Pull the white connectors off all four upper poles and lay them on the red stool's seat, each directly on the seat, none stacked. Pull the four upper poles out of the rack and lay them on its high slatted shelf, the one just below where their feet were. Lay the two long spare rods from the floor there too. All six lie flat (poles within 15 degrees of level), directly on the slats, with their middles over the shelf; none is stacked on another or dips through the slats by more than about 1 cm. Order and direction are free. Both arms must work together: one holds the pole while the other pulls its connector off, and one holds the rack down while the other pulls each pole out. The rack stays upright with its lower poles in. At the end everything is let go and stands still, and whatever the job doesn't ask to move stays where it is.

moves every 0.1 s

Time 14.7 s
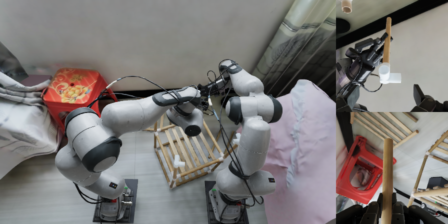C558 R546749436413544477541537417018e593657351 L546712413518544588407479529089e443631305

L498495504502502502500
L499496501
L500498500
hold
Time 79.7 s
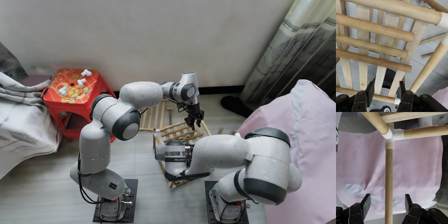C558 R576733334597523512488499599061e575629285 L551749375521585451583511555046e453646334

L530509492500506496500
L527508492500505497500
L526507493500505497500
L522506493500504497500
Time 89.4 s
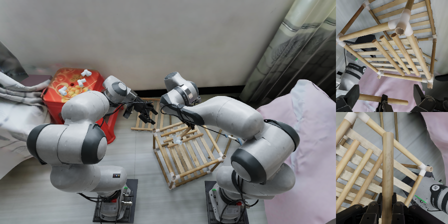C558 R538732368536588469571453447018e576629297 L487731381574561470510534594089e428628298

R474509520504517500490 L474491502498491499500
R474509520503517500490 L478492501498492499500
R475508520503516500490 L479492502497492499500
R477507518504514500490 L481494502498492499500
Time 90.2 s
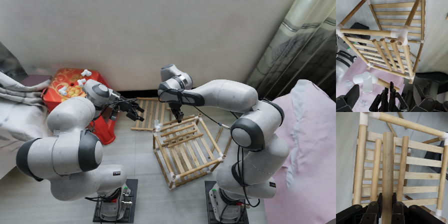C558 R520739383521591465541459419018e581636322 L470726383580558484489540591089e427628290

R484504511502509500490 L488496501498494499500
R486503510502508499490 L491496501499494499500
R488503510501508499490 L491497501499494499500
R489503509501507500490 L491498501499495500500
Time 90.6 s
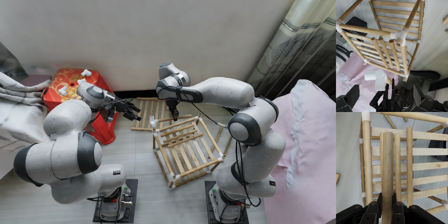C558 R515740387517592464530460413018e580639328 L465725383582557490482542589089e427628287

R491502508501505500490 L493498502499496500500
R494501505501503500490 L496498501
R494501504501503500490
R495501505501503500490
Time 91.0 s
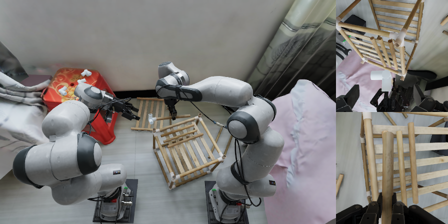C558 R512741389516592465525462411018e580640330 L464725384582557491479543588089e427628287

R493501505501503500490
R493502505501504500490
R494502505501504500490
R495501504
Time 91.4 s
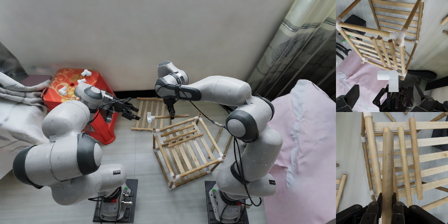C558 R510742390514593465521462410018e579641332 L464725384582557491479543588089e427628286

R497500502
hold
hold
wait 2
L505504500
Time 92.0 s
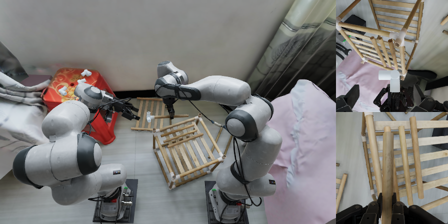C558 R510742391514593465521463410018e579641332 L464725384582557491480543588089e427628287

L510507500
L518513500
L521516500501499500500
L520515500
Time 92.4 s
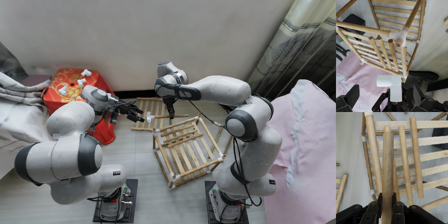C558 R510742391514593465521463410018e579641332 L471729383582557491480543588089e427628287

L516512501
L513509501501499500460
L511509501501499500460
L506505500500499500460
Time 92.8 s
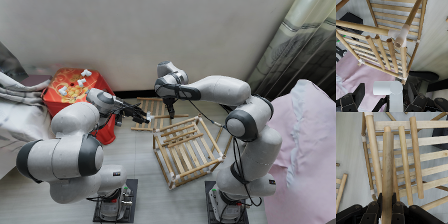C558 R510742391514593465521463410018e579641332 L476733382582557492479542588069e428628288

L502502501500500500460
L500500502500500500460
L500501501500500500460
L500500500500500500460
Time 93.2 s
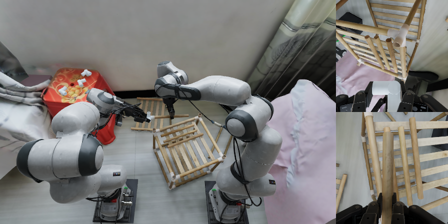C558 R510742391514593465521462410018e579641332 L476733383582557493479542588047e428628288

L500501500500500500460
L497500499500500500460
L494500498
L489499497
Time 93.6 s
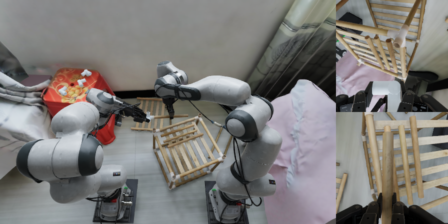C558 R509742390513593465521463410018e579641332 L475733383582557493479542588047e427628288

L485498496
R504500501 L483498496
R506501502 L483498496
R504500501 L490499497
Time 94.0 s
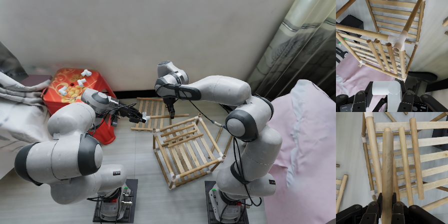C558 R510742391514593465520463409018e579641332 L469732382582557493479542588047e427628287

R498500498 L495499499
R497500498 L494499499
R499500499 L492498499
L492498499
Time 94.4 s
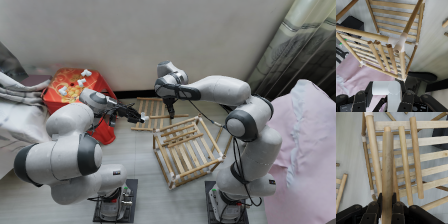C558 R510742391514593465521463410018e579641332 L467732381582557493479542588047e427628287

L493498499
L495499499
L497499500
hold
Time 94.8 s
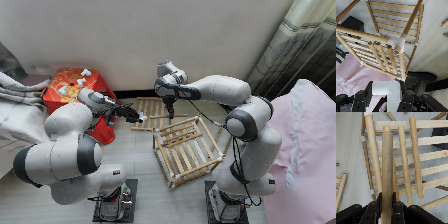C558 R510742391514593465521463410018e579641332 L466732381582557492479542588047e427628287

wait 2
R503502496501500500490 L493498502500500502490
R507503492502499500490 L487496504500500505490
R514507484505497500490 L477493507499500509490
R517508479506497499490 L472492509498501511490
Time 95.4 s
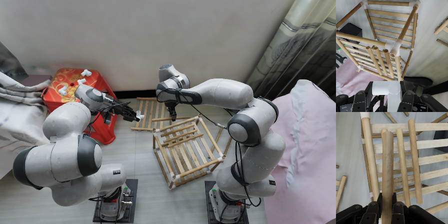C558 R514744386515594469522466408018e579637324 L459730383576565492475540588047e427628286

R520510475507497499490 L468491511498501512490
R518510476507497500490 L468491510498501511490
R520510477507497500490 L469492510498501512490
R520511476507497500490 L469492510498501512490
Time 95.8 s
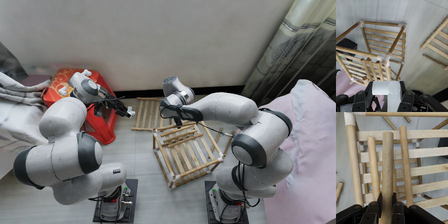C558 R522748376518596480526476407018e578631305 L445726388563577490470536588047e427628287

R519510476507497500490 L469491511498501512490
R519510476508496500490 L468491510498500512490
R517510477507496500490 L468491510498500512490
R516510478507497500490 L469491510498501512490
